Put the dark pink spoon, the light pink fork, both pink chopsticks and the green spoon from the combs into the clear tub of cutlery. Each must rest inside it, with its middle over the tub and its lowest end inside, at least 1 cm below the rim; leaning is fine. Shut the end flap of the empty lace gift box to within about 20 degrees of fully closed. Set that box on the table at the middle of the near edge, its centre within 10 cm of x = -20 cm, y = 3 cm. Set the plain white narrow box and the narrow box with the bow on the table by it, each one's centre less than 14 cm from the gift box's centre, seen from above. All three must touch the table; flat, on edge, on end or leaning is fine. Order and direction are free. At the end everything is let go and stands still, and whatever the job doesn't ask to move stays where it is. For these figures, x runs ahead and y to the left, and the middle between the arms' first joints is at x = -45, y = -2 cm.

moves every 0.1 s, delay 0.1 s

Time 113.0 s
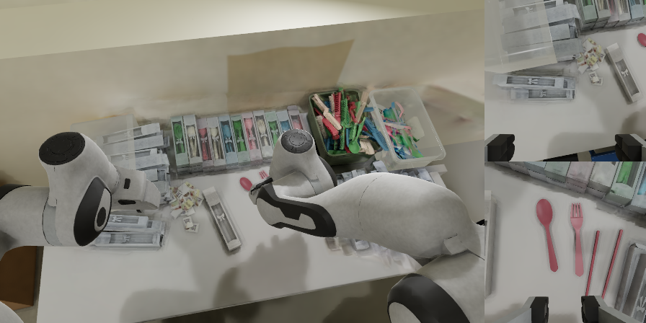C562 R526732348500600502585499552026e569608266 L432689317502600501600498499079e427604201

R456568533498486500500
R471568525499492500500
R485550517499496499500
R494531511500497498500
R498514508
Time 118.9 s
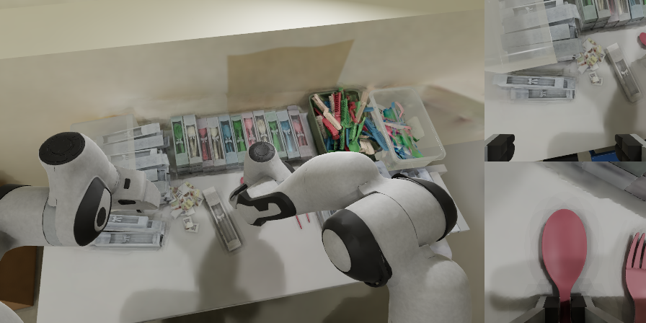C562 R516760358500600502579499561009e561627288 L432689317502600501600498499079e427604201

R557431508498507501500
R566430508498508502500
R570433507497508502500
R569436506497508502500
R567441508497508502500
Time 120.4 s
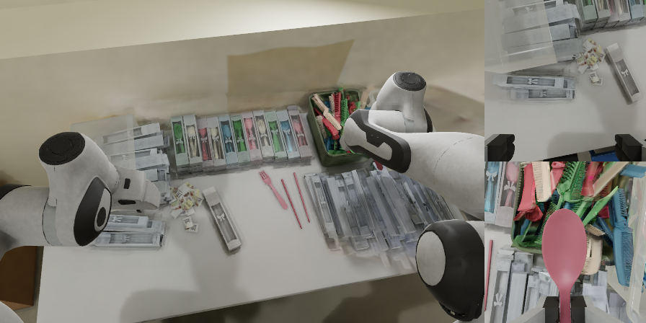C562 R602715380504600502596495528009e588611273 L432689317502600501600498499079e427604201

R574508559498507505500
R574507558499507505500
R574506559499507505500
R566515555499507505500
R559525551499506505500
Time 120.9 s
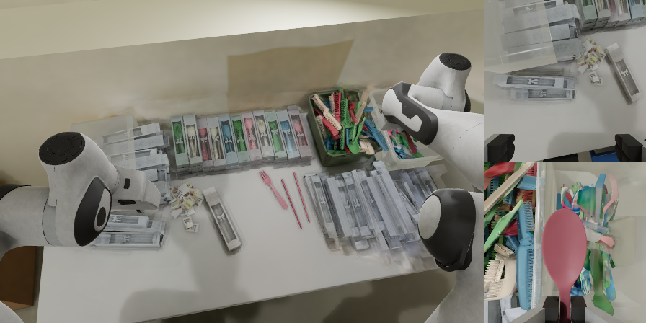C562 R632716395505600500599495516009e597624286 L432689317502600501600498499079e427604201

R538541540500503505500
R521553531500500505500
R506548522500499505500
R499536518501498505500
R497519515502498505500
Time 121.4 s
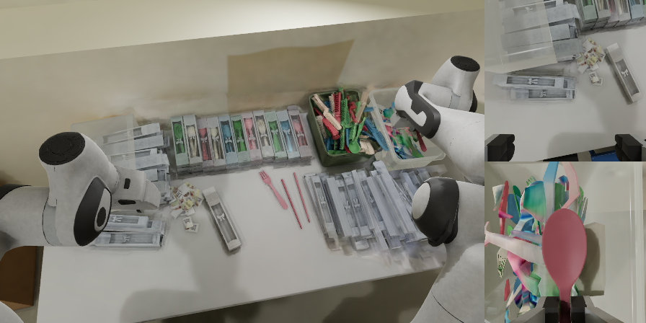C562 R643732401504600498599496512009e603638296 L432689317502600501600498499079e427604201

R497507514502498505500
R496500512503498505518
R496499512503498505518
R496500510502498505513
R496501510502498505500
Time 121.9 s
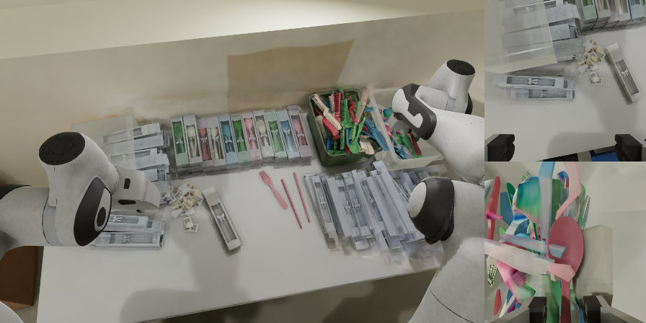C562 R644733402504600498599496512028e604641298 L432689317502600501600498499079e427604201

R496501510502498505500
R497502508501498504500
R499503506
R500503503
hold
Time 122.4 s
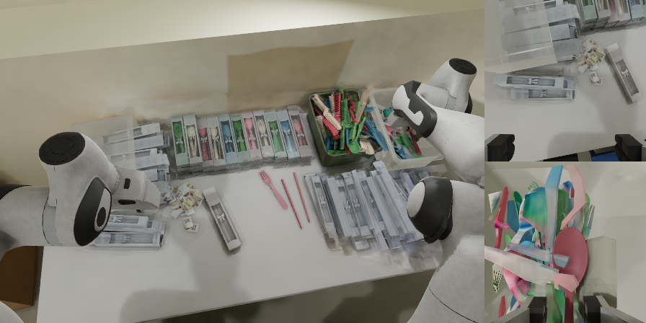C562 R643734405500600500599500514028e604642298 L432689317502600501600498499079e427604201

hold
R500498499
R500498498
R499498498
R499499498
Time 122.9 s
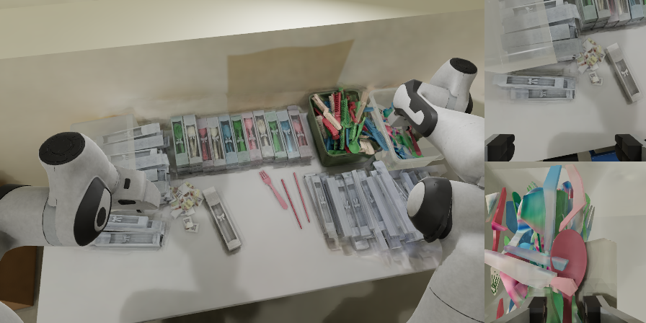C562 R643734405499600500599501514028e605643299 L432689317502600501600498499079e427604201

R499499498
R499499498
R499499498
R499499498
R499499498
R499499498
R499499498
R499499498
R499499498
R499499498
R499499498
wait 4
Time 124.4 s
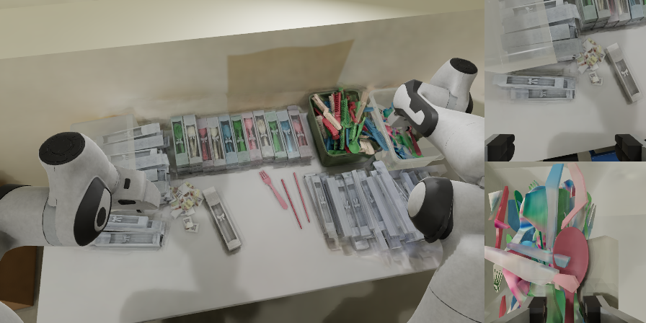C562 R643733405499600500599501514028e604642298 L432689317502600501600498499079e427604201

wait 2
R500484501
R500467501
R484452493501499499500
R467443484500497499500
R445457472499495500500
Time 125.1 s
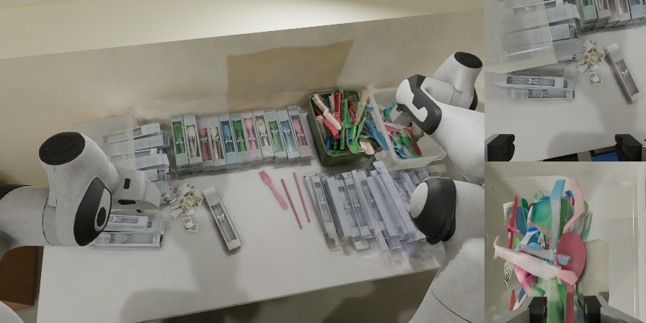C562 R640724405500600502599500515028e602637295 L432689317502600501600498499079e427604201

R429474461498494500500
R421491454498493499500
R421500452499493498500
R423503452500493497500
R426502453501493497500
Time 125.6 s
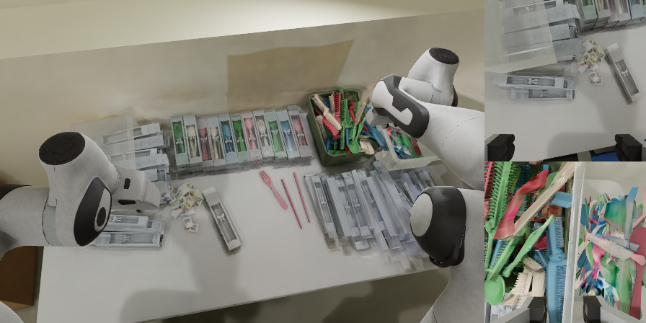C562 R610717393497600499597503524028e592621285 L432689317502600501600498499079e427604201

R428499455501493497500
R429498456501493496500
R429498458501492496500
R429499459502492496500
R429505462502492496500
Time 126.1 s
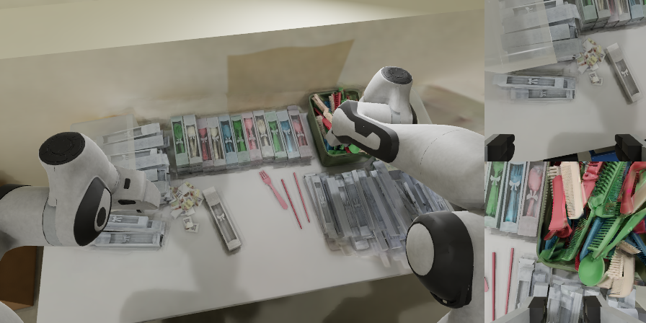C562 R579718378496600498594504534028e583611274 L432689317502600501600498499079e427604201

R429511465502492496500
R431523471502492496500
R432532477503492496500
R436543483503492497500
R437551489502492497500
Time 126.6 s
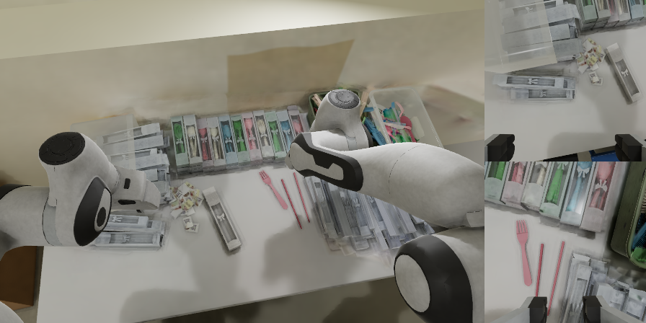C562 R550725365498600499590503544028e575610271 L432689317502600501600498499079e427604201

R441561495502492498500
R443567500502492498500
R458569505502492498500
R471567509501493498500
R485547514501496499500
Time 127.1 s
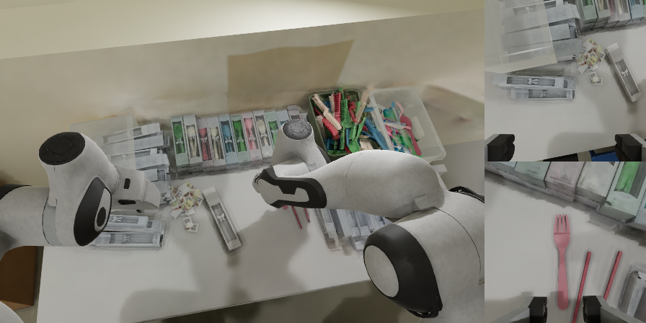C562 R531746358499600499585502553028e569616279 L432689317502600501600498499079e427604201

R495529518502498499500
R499513519503499498500
R499504517503499498500
R498501515503499498500
R498502513503499498500
